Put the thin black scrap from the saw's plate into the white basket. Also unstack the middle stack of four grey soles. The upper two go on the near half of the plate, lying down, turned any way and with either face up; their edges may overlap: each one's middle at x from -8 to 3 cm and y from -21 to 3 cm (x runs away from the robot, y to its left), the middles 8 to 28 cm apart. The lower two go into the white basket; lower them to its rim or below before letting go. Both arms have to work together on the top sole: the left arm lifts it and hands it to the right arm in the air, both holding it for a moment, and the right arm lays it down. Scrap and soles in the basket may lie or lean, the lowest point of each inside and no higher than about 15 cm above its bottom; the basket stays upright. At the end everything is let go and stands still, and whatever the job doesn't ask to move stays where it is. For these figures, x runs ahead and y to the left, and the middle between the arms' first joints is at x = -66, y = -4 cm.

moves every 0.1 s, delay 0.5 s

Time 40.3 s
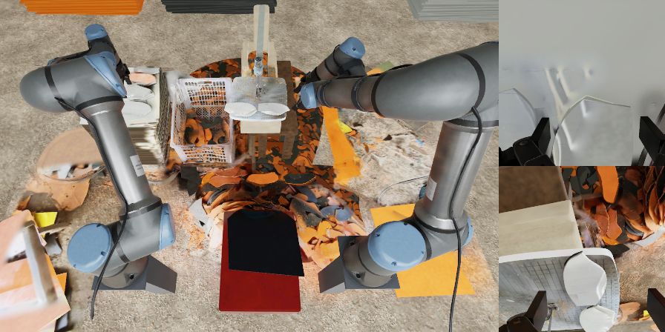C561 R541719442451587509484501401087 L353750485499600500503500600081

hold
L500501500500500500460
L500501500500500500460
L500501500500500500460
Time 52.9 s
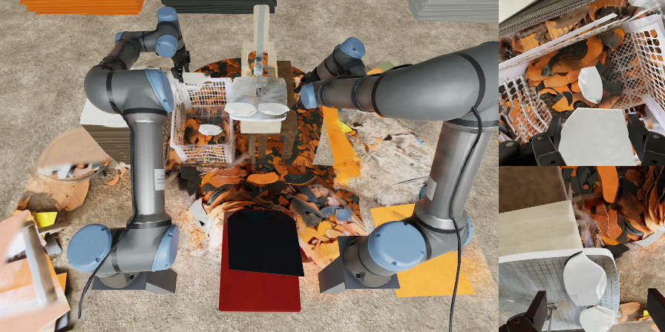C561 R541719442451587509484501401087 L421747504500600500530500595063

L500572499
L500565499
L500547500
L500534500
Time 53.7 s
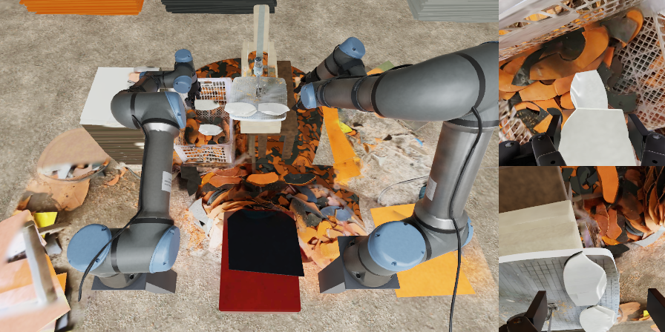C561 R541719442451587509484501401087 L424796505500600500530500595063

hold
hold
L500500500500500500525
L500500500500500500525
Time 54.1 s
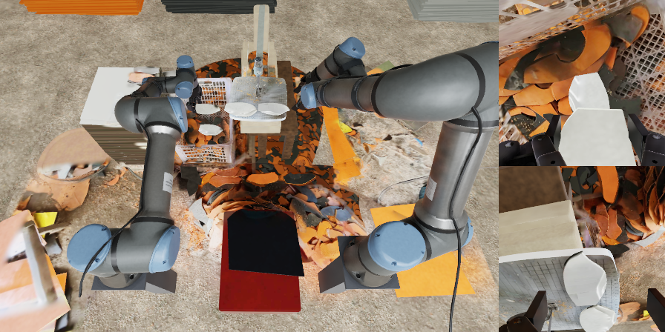C561 R541719442451587509484501401087 L424802505500600500530500595063

L500500500500500500525
L500500500500500500518
L500490499500500500506
L501479497
L502455493
L504439492
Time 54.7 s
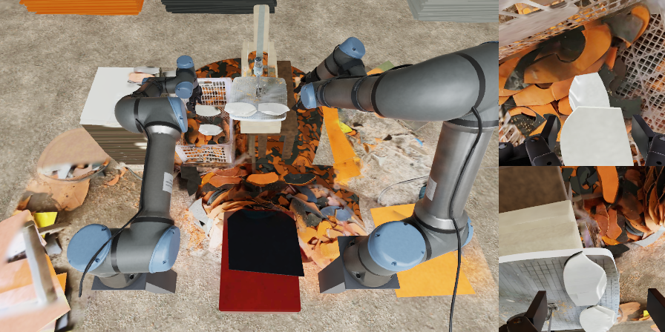C561 R541719442451587509484501401087 L424802505500600500530500595075

L505424490
L506421489
L505424489
L505430490
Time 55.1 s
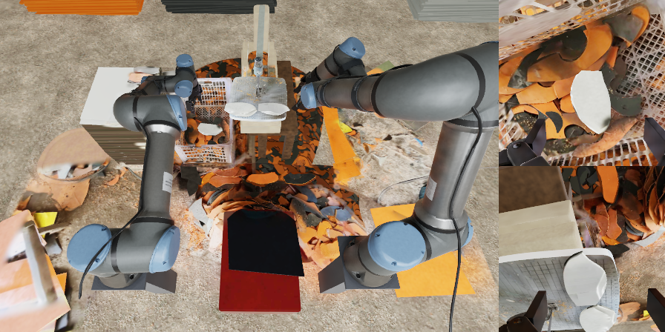C561 R541719442451587509484501401087 L424798504500600500530500595087

L504448493
L503462494
L502482497
L501492498
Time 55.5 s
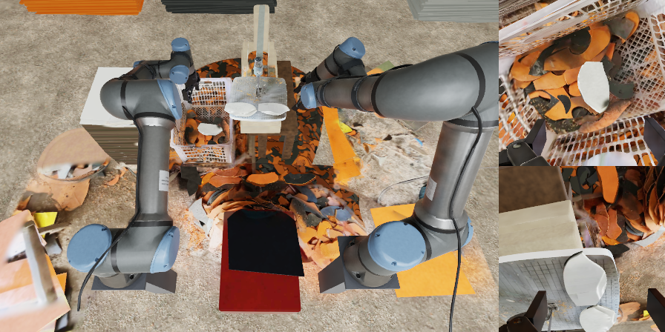C561 R541719442451587509484501401087 L426773500500600500530500595087

L501498500
hold
hold
hold
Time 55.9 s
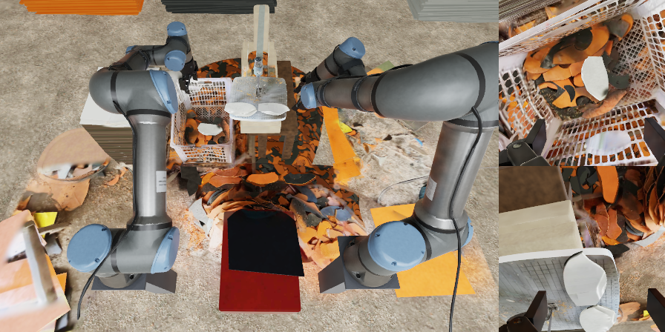C561 R541719442451587509484501401087 L427755498500600500530500595087

hold
hold
hold
hold
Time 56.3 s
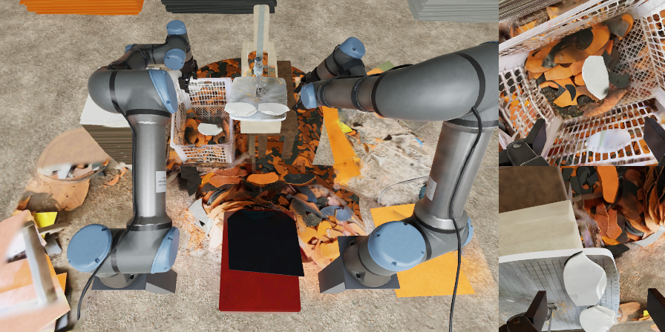C561 R541719442451587509484501401087 L427755497500600500530500595087

hold
hold
hold
hold
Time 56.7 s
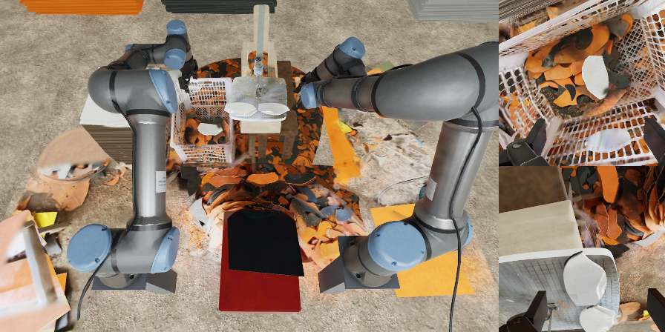C561 R541719442451587509484501401087 L427754497500600500530500595087

hold
hold
hold
hold
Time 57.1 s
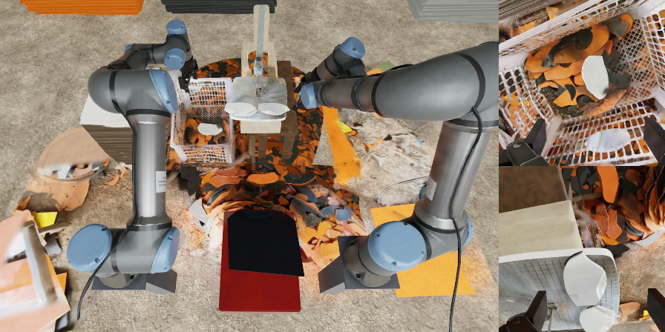C561 R541719442451587509484501401087 L427754497500600500530500595087

done
